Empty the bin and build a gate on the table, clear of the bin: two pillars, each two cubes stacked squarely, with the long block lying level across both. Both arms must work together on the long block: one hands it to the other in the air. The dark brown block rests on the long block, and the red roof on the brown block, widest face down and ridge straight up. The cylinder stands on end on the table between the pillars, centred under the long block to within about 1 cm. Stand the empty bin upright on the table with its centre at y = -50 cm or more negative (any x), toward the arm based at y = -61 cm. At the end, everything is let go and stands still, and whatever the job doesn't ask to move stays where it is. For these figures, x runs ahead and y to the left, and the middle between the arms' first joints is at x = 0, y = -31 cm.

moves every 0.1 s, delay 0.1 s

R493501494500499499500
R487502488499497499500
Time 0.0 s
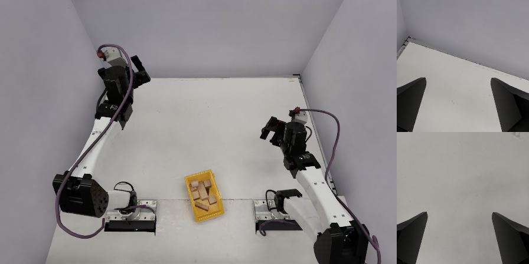C560 R581700370505550586595525480092 L436650409483515597595476521093

R478503478499496498500
R473502472498495497500
R474503469498497496500
R477506468497499495500
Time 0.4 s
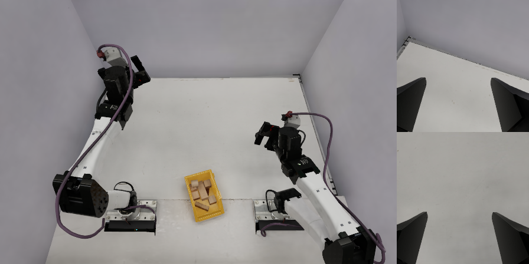C560 R572700364497550586597524490092 L436650409483515597595476521093

R480508467496501495500
R482509467496501495500
R483507468497502494500
R483504470499503494500
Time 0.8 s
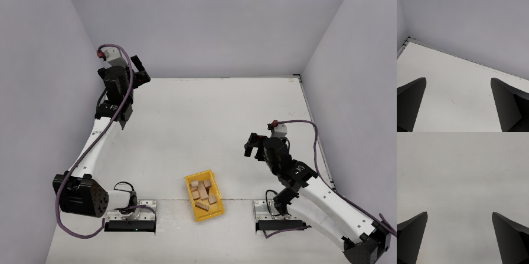C560 R560703353489554583598520500092 L436650409483515597595476521093

R483500472500504495500
R482495474502504496500
R481491476502505497500
R480490477503504498500
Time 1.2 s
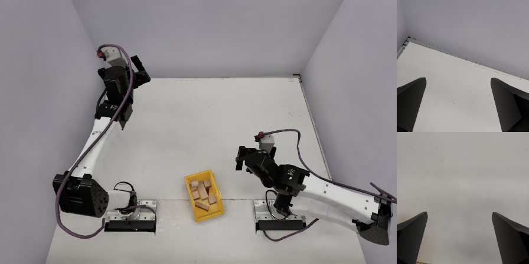C560 R550707342485559579599514508092 L436650409483515597595476521093

R479490477504504498500
R479490478504503498500
R477490478504502499500
R475489478504501499500
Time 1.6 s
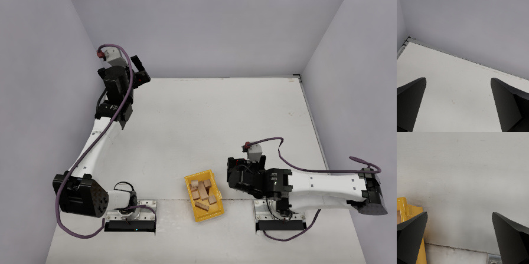C560 R541708331484562577599509513092 L436650409483515597595476521093

R474489478505500500500
R472488478505499500500
R472490477505498499500
R471490477504498499500
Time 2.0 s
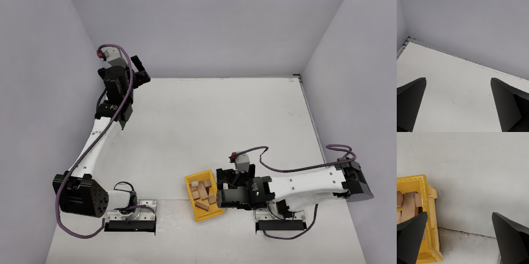C560 R532710321482565574598506518092 L436650409483515597595476521093

R470490477504497499500
R472490479504497499500
R475491481504497499500
R480491484504497498500
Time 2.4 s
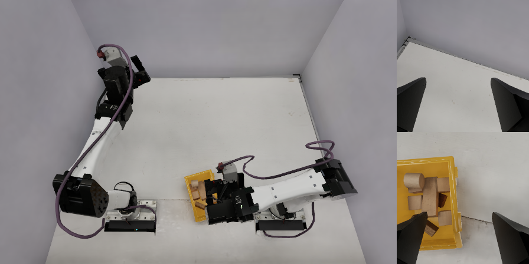C560 R522710313480566573597505523092 L436650409483515597595476521093

R484491487504497498500
R488491490503497499500
R492491494503498499500
R493492495503498499500
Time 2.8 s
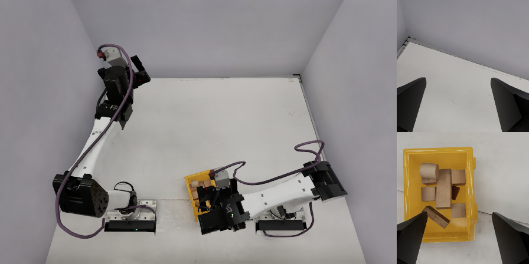C560 R516710308478566572596504526092 L436650409483515597595476521093

R493492495503499498500
R493493494503498498500
R493493493503498498500
R494492494503498499500
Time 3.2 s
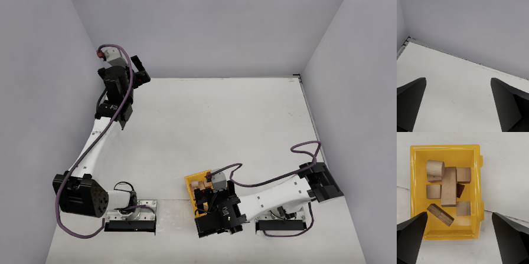C560 R514711306478566572596503527092 L436650409483515597595476521093

R494492494502498499500
R497492497
R499492499
R500493499503500499500
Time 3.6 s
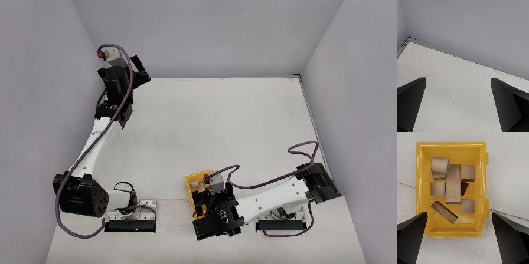C560 R512711305477566571596503529092 L436650409483515597595476521093

R500493499503500499500
R500493499503500499500
R500493501
R501495502
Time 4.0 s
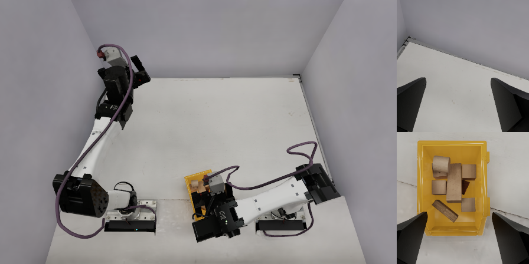C560 R512710304477566571596503529092 L436650409483515597595476521093

R501497503
R500497503
R499498503
R498498503
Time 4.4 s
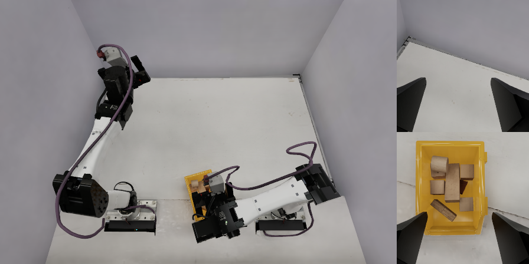C560 R513709304478566572596501529092 L436650409483515597595476521093

R498498502
R498499501
hold
hold
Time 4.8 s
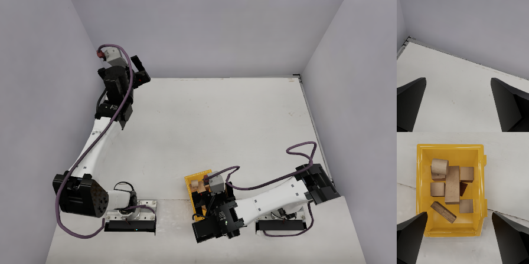C560 R513709304478564573596501529092 L436650409483515597595476521093

hold
hold
R496506502499500500460
R494512505499500500460
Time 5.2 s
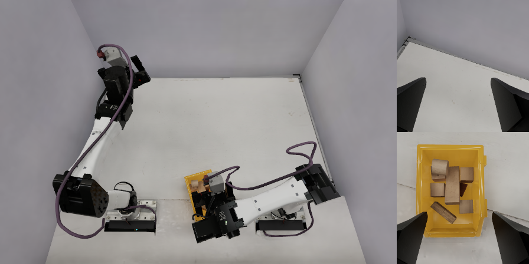C560 R513709304478564573596501529087 L436650409483515597595476521093

R491519508499499500460
R491524510499499499483
R494526511499499498488
R496525509500498497500
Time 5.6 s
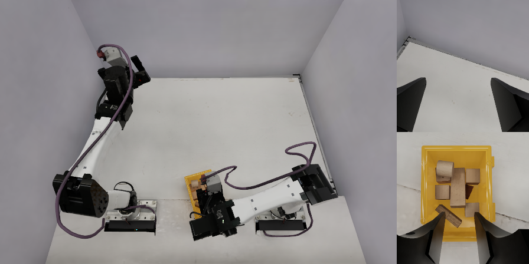C560 R509712306476564573596503528040 L436650409483515597595476521093

R497522507499498498500
R499517505
R501515506
R501515505499499497500
